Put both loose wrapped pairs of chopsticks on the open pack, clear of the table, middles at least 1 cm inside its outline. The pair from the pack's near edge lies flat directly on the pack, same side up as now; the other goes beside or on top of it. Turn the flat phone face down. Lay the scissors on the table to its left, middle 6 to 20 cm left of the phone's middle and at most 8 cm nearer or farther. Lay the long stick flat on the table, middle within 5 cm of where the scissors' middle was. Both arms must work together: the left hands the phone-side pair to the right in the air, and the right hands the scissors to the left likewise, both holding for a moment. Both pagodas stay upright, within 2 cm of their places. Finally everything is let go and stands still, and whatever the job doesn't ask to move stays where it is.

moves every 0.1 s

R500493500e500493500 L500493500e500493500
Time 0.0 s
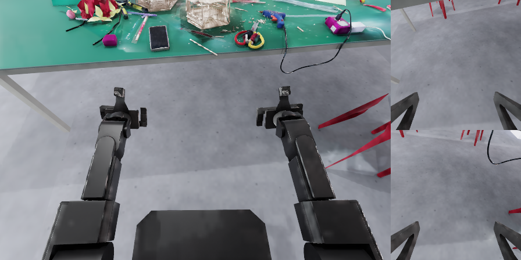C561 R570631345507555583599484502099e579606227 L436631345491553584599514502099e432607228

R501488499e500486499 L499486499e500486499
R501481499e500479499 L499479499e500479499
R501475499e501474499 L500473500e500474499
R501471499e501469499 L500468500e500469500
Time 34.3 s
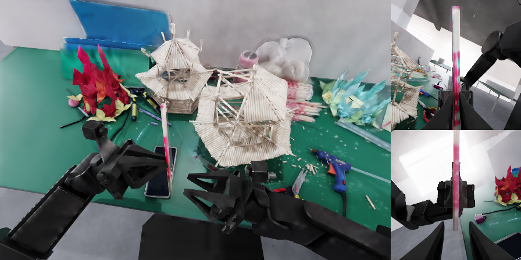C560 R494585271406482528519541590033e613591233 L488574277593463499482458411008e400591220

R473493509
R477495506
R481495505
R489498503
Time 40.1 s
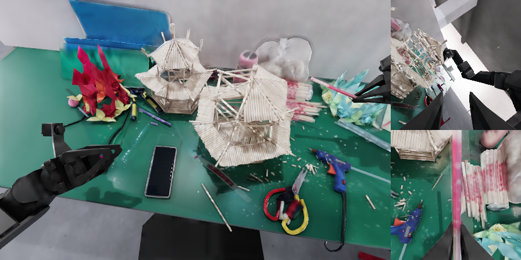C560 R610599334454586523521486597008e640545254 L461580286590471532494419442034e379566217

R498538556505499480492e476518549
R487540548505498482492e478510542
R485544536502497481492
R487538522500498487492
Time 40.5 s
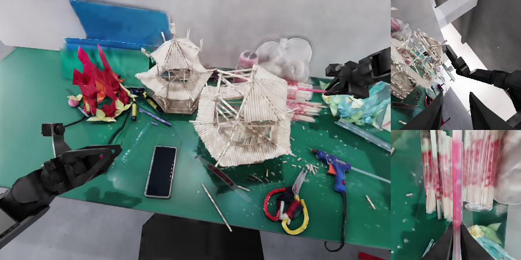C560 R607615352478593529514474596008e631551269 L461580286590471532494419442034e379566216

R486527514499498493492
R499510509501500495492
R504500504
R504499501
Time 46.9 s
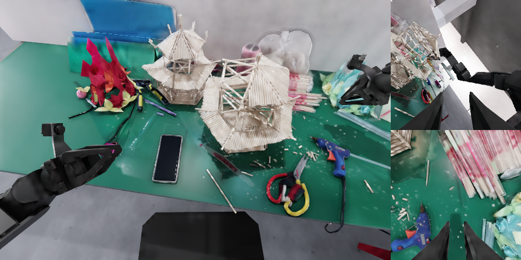C560 R613607336473594521558499581019e633555253 L459579283590471532494419442034e377564213

B481509500
B481509500
B481509500
B481509500
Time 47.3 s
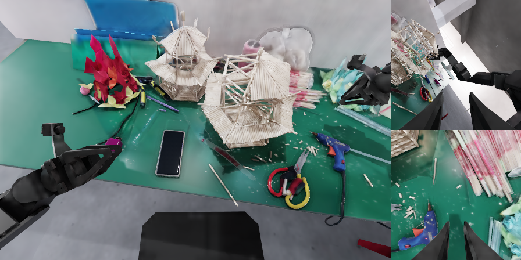C559 R614606338474594521559499581019e634554255 L460578287591471531493419442034e377563218

B482509500
B482509500
B482508500
B482508500
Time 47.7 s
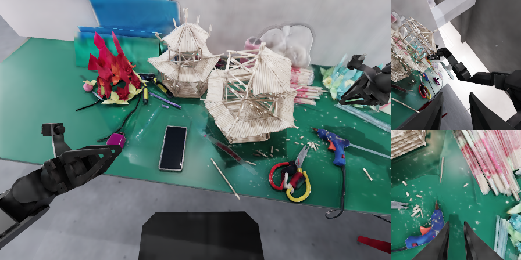C560 R614607340473594520558499582019e636555257 L461579285590471532494419442034e380565215

B481508500
B481509500
B481509500
B481509500
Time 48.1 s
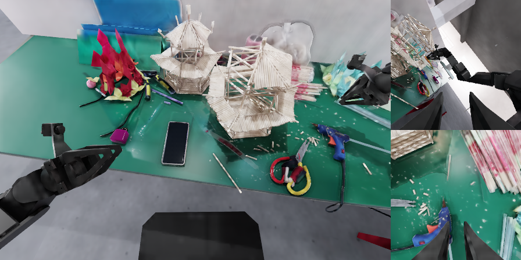C559 R614605340474594521560499580019e633553256 L460577288591471530493419442034e377563220

B481509501
B482508501
B482508500
B482508500
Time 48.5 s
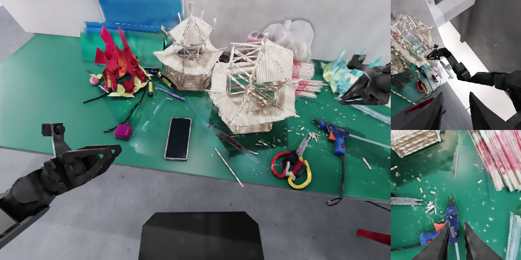C560 R616610339473594520557499582019e638558256 L463582283590471533494419442034e382567213

B482509500
B481509500
B481509500
B481509500
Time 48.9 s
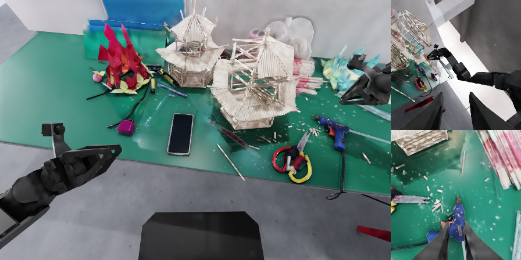C560 R613608338473594521558499581019e633556255 L459580285590471532494419442034e377565215

B481509500
B481509500
B482508500
B482508500
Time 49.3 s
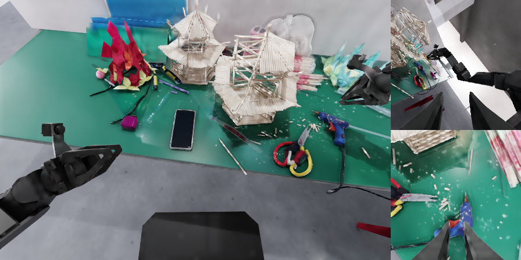C561 R614608342473594520557499582019e636556259 L462580286590471533495419442034e380565216

B482508500
B482509500
B481509500
B481509500
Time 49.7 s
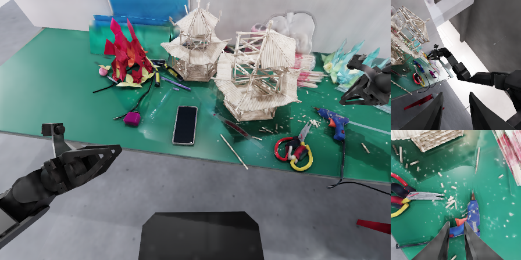C560 R612607336474594521559499580019e632555253 L458579284591471530493419442034e375564216

B481509500
B481509500
B481508500
B482508500
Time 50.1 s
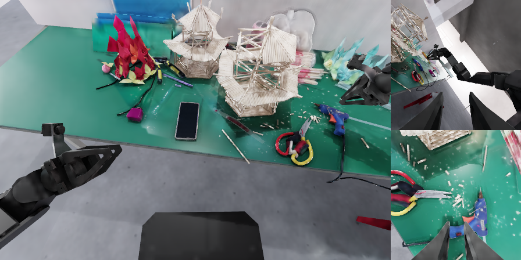C559 R614606339473594521559499581019e634554256 L460578286590471531493419442034e377563218

B486506500
B491505500
B495503500
hold
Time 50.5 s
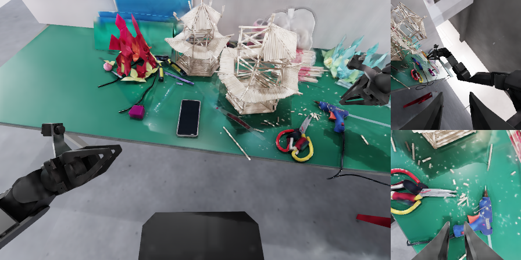C560 R613608337474594521559499581019e633556254 L460580285590471531493419442034e377566216

hold
hold
hold
R497499495500501504540 L504503505498499504540
R494497490500502509540 L508506510497498509540
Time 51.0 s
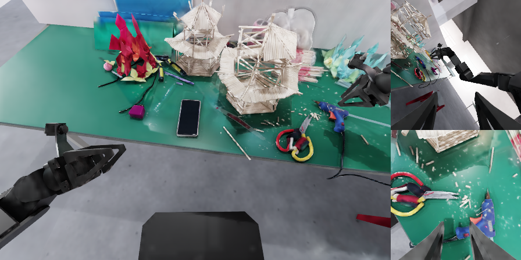C560 R614606336469593521559502581043e637555252 L463581285591476533498416445058e379564215

R491496479500504515540 L514507516497497515540
R486493473500506520540 L519510523496496520531
R484494467499505521535 L521505529497496522519
R481493467500505523518 L524504530498496523507
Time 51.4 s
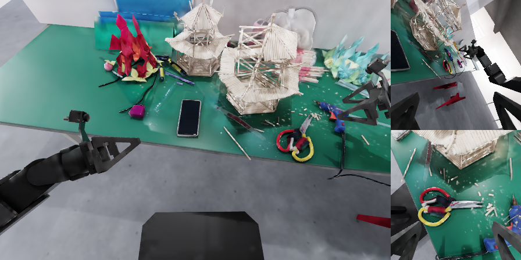C560 R607602325442578525562522575096e640554241 L469590296590512542531416456098e379564220

R479492469500506524505 L529506529497497523500
R477492469500506524500 L534509530495497522500
R475491472500506524500 L537508532496497521500
R473491474499505525500 L538508532496497521500
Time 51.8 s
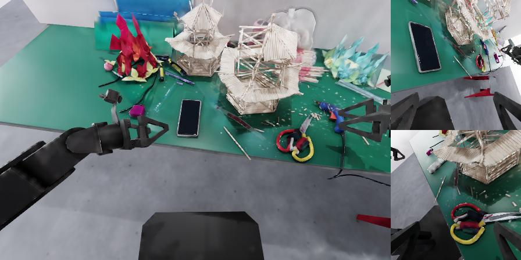C560 R598598315422554531558543570098e642553229 L476599307576547545563429468099e384571233

R471491477500505524500 L534510530496497521500
R469491479501506525500 L533510528495498521500
R464490480500506527500 L529513526494497522500
R462491482500506527500 L526514527494496523500
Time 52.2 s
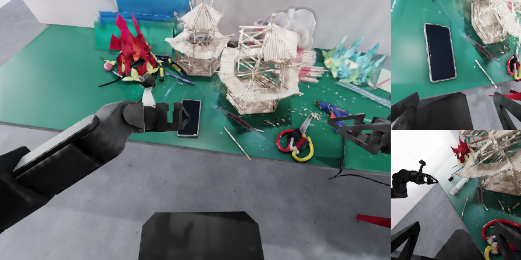C560 R588593307411523540545562564098e641557220 L486605319551574544586453479099e399577259

R461489484501505527500 L520521526492496525500
R461488486501506528500 L517523526492496526500
R461489489500506526500e473538480 L513527528493495526500
R462489489500505525500 L512529529494495525500
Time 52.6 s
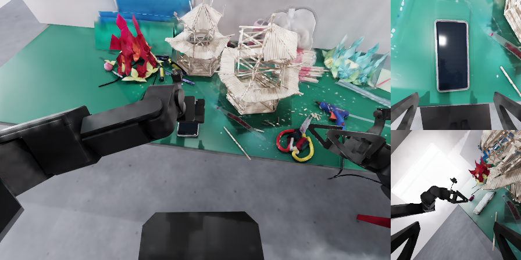C560 R572588301414485549522576561098e632570212 L493615328514593535599488490099e419570286

R472489493502504519500 L507533526497496517500
R480492495501502513500 L504533524499498508500
R490497498500501506500 L498534515498497503500
R494500498 L496532510498496502500
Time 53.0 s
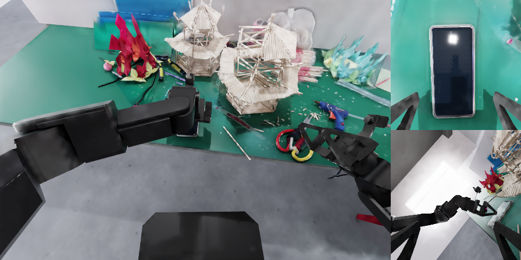C560 R567584300419472551512578562098e626577209 L496625335504594535600499490099e429570292

R496502498 L496519506498497501500
R496502498 L501506503
R496502498 L502499504
R497502499 L502500503
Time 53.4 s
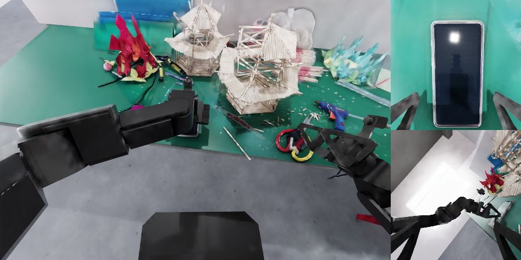C560 R566584300419471552512578562098e626578209 L494630336502594534600501492099e430572290

R498502499 L502500503
L502500503
L501499502
hold
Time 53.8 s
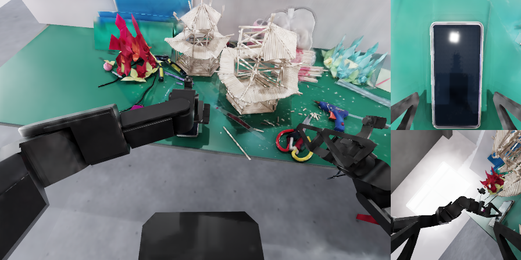C560 R566584300419471552512578562098e626578209 L494630337502594533600500493099e431573290

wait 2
L501505502
L501510504501499500500
L501513503
L500515498
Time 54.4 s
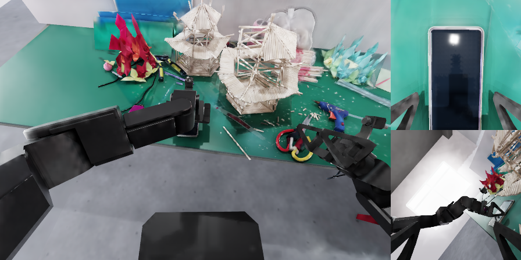C560 R566585300419471552512578561098e626578209 L495632339502594535600500493099e432574290

L499514497
L499513498
L499509497
L500505497
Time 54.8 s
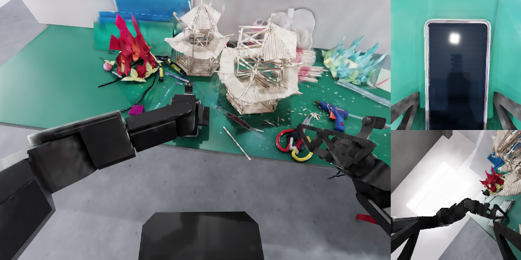C560 R566585300419471552512578561098e626578209 L495636339502594534600500494099e433576288

L501501498
L501501498
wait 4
L500501499500500500460
L500501499500500500460
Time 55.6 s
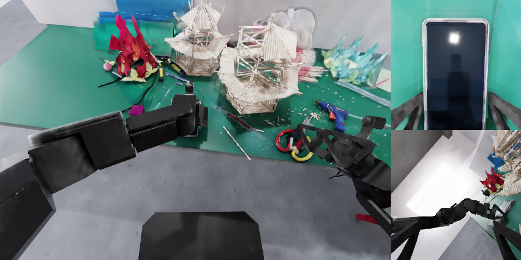C560 R566585300419471552512578561098e626578209 L495636338502594534600500494081e433576288

L499501499500500500460
L499501500500500500460
L499501500500500500460
L499501500500500500460
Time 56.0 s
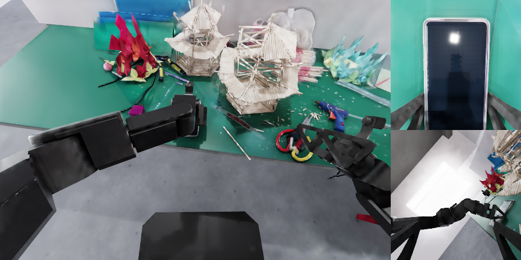C560 R566585300419471552512578561098e626578209 L495636338502594534600500494078e432576288

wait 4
L499493499
L498486498
L500481497501502497490
L502476499503504493490
L499472497505506487490
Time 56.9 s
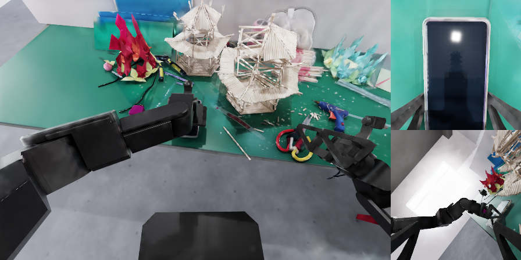C560 R566585300419471552512578561098e626578209 L495631336509594534599494491078e428576286

L501468497506507481490
L500468492505508478490
L500466494506508476490
L498462497507508476490
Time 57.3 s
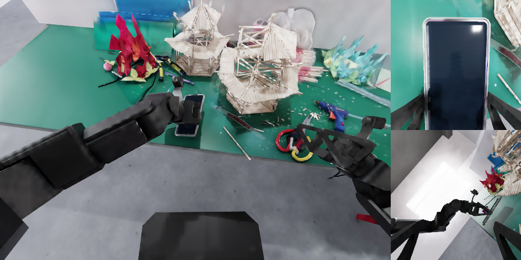C560 R566585300419471552512578561098e625578208 L496623333542584535591464478078e414579274

L495462498507508477490
R489498503 L494461500507507477490
R479496506 L492460501507507477490
R459486509 L491459502507507478490
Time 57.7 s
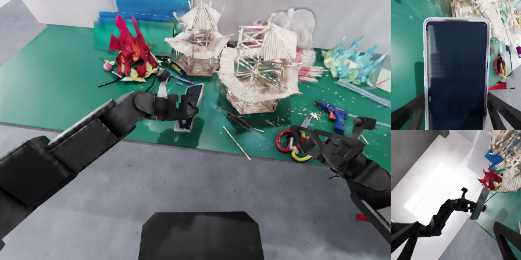C560 R560587301419475554514580558098e622581209 L496609330573560533569437463078e404580263

R446479514503499502500 L488461504507507479490
R436471516505499504500 L487465506506506479490
R434472517504499503500 L485470508505505480490
R434472517504499503500 L486472506505506479490
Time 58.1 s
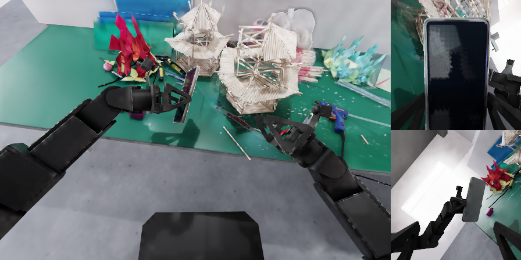C560 R535583307420475554514580558098e609593215 L493594329592529526538422450078e400580257

R435472518505498502500 L487472506505506479490
R438475524504498503500 L488473507505506480490
R441479530503499502500 L489473506504507479490
R447484537 L494473506504506480490
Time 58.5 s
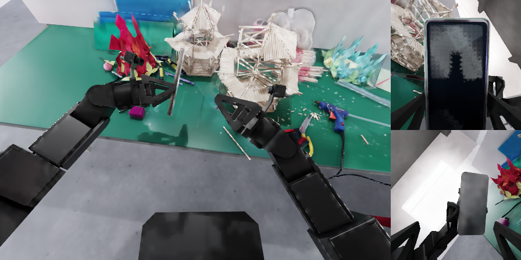C560 R510575317420472552512579561098e592603228 L488583329599497516507418443078e401581256

R453491542 L495476506504505482490
R468497537 L496480505503504487490
R479500530e476502528 L498485506503502492490
R491502516e488501513 L499486505503502495490
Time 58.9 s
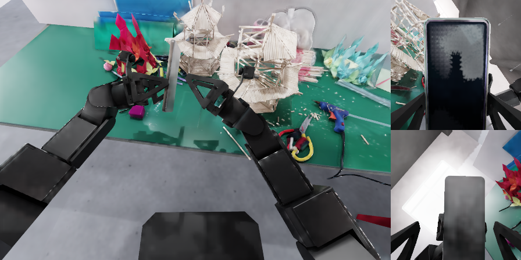C560 R497574328420471552511579561098e580605241 L487579328598481510490420441078e405584257

R499500510 L501488506503501498490e507503504
R503498505 L501489506503500498490e505502504
R504497505 L501489505502499498490
R504498505 L502493502
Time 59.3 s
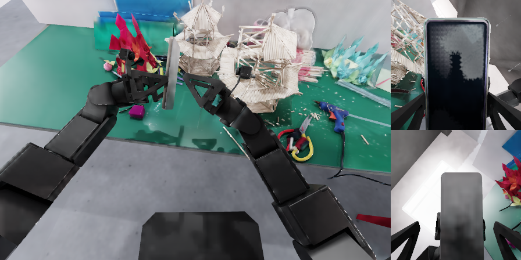C560 R496574328420471552511579561098e578605241 L486578329597480510489420441078e406585257

R504497505 L501493501
R503498504 L501494502
R502499503 L501495501
R502500502 L501496501
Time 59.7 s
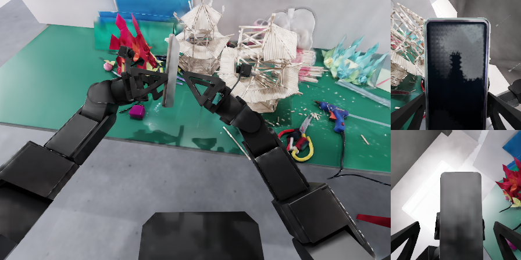C560 R496574329420471552511578561098e578605242 L486577330597479510489421440078e406584258

R502500502
R502499501
R502500501
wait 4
R494499506
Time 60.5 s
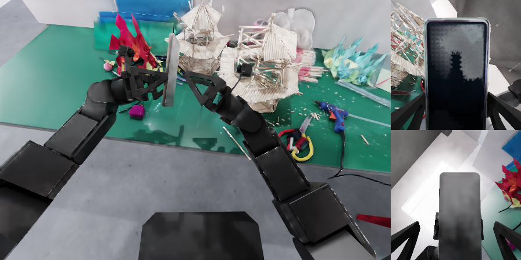C560 R497574330420471552512578561098e578605243 L487577330597480510489421440078e406584258

R487498512
R479495515
R474493515
R474494510
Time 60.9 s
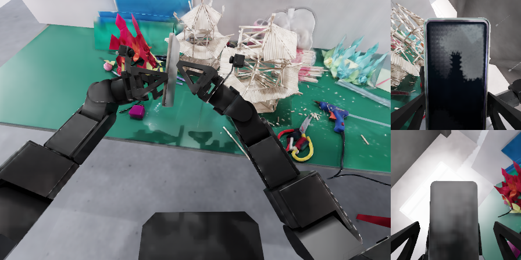C560 R492572336420471553512578561098e574604249 L487577330597479510489421440078e406584258

R477496508
R484498502
R489499498
R492500496
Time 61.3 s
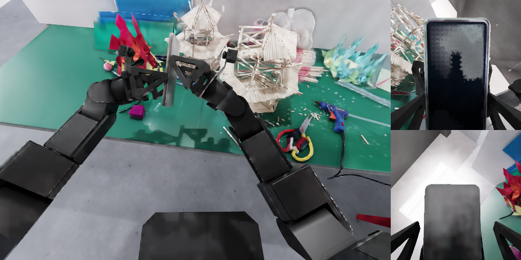C560 R489571339420471553512578561098e571604252 L487577330597479510489421440078e406584258

R493500496
R493500496
R493500496
R494500497500499500460
R496500498500500500460
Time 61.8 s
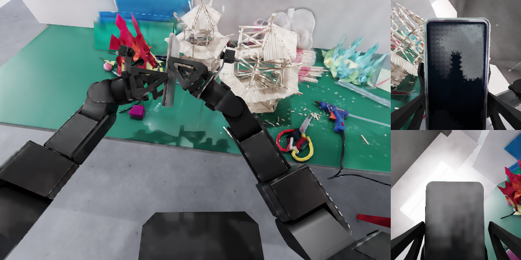C560 R488571338420471552512578562081e570604252 L487577330597480510490421440078e406584258

R499501499500500500460
R499502499499500500460
R499502500499500500460
R499501500500500500460
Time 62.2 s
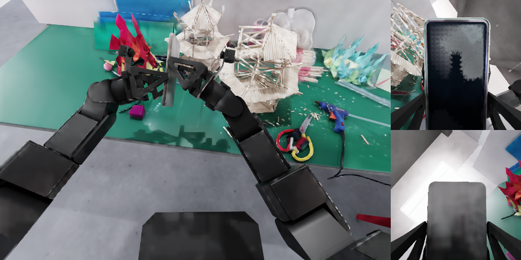C560 R487571338420470552511578562078e570604252 L487577330597480510490421440078e406584258

hold
R499502500
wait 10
L500500499501500500523
L500500499501500500523
L501500499500500500520
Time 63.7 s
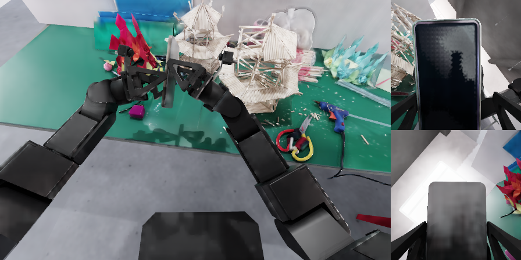C560 R487572338420472553512579561078e570604252 L486576330597479509489422439096e406584258

R502495498 L500502501
R502493498 L500502501
R502494499
R502494499
R502494499 L492503500
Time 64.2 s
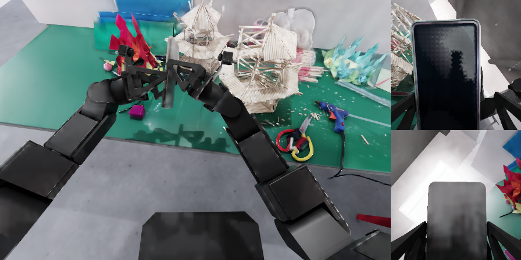C560 R487572338420472553512579561078e570604252 L487576330597479509489422439099e406584258

R502495499 L483505500
R505503495500500499490 L469506504498496498460
R508514492 L459508508497492496460
R511529496494503490490 L457507511497490495460e495505481
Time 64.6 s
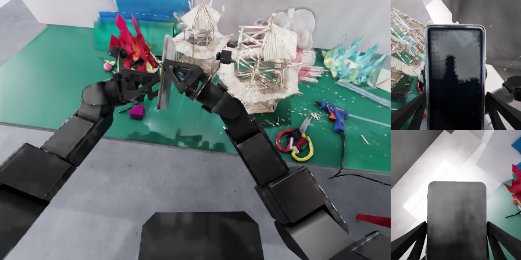C560 R484571334418472550511577563078e570604251 L482577328596474508485422439078e405584256

R516542501490506481490 L458504516497488495460e499508482
R522545505490508475490 L466496518499488496460
R525553507489508472490 L477492514500493498460
R520563506485507472460 L488487503504498498464
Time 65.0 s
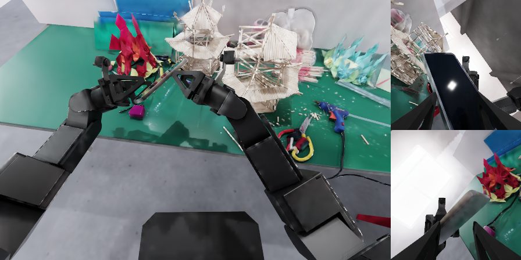C560 R491582337420503560542574552035e575604250 L469580333594474522491419442043e404586251

R509565502484505472460 L502482497505501497483e507506499
R499546496488503476474 L508493498e511509498
R500500500500500500492 L500500500500500500500
R500500500500500500500 L500500500500500500500
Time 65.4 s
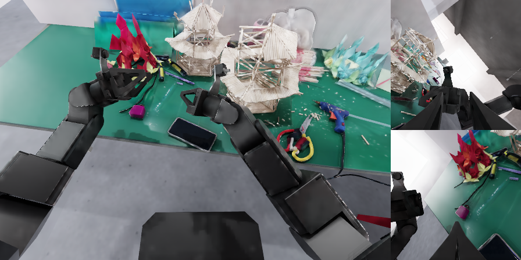C560 R490595335424525560557570544000e577603250 L472575333593470519487422438035e406587252

R509516504495504492500
R501509500498500497500
R498503499
R500504500
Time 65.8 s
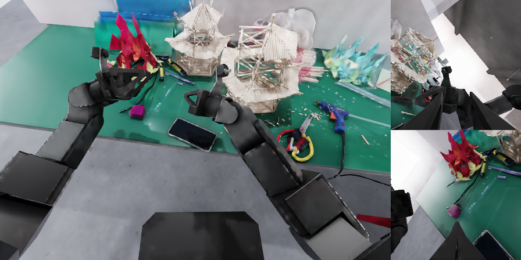C560 R493598337428531562563567539000e577603250 L472575333593470519487423438035e406587252

R500504500
R500504500
R501503501
R501502501
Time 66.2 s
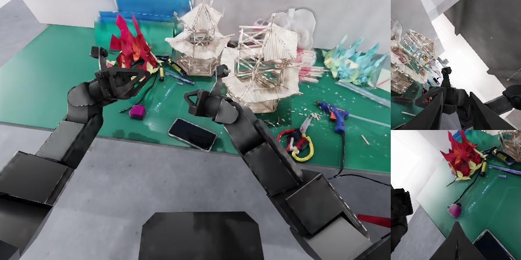C560 R493598336428532562563567539000e577603250 L472575333593470519488423438035e406587252

R500502501
R500501501
hold
hold
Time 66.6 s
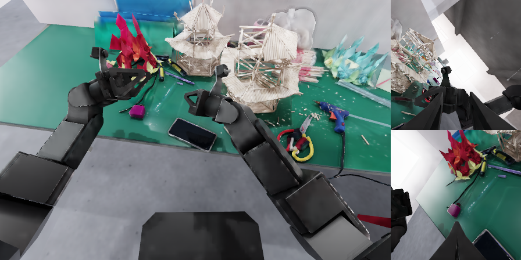C560 R493599337428532562563567539000e578603251 L472575333593470519488422438035e406588251

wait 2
R500503497500498497540
R501505495500495494540
R502508491502490488540
R503510487504487483540
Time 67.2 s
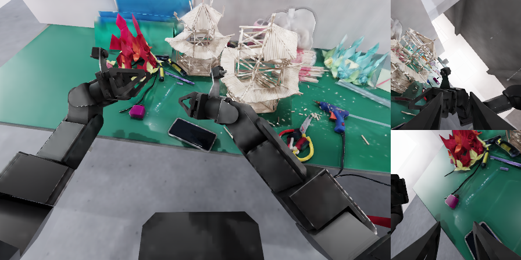C560 R493603333426541553566559546050e582601254 L472575333593470519488422438035e406588251

R504512486505485480540
R503512485504483479540
R503510488505483479525
R502509490506483480511
